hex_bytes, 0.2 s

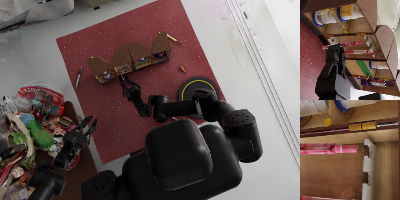R -151 1267 297, -51 31 80, 85 5 52, 9. L -271 1132 58, 43 47 77, 87 0 -49, 17. Camera 1349, 0 99 13, 100 0 0

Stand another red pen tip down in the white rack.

8228138487FB82B7E6EDC800800800800800800D24
